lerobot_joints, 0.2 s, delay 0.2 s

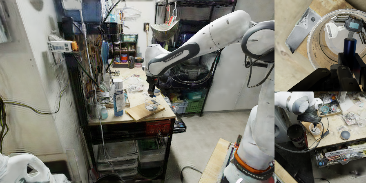R joints 10 5 -10 -117 -8 126 -20, 585 -25 127, 6 -14 -99, -41 90 -16, 13. Camera 87 641 560, 62 -65 -44, -72 -70 1
{"j1.pos": 10.4, "j2.pos": 4.5, "j3.pos": -10.4, "j4.pos": -117.1, "j5.pos": -8.0, "j6.pos": 126.2, "j7.pos": -20.1, "grip.pos": 15}

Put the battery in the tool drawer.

{"j1.pos": 10.9, "j2.pos": 4.2, "j3.pos": -10.9, "j4.pos": -117.3, "j5.pos": -8.6, "j6.pos": 126.2, "j7.pos": -19.8, "grip.pos": 0}
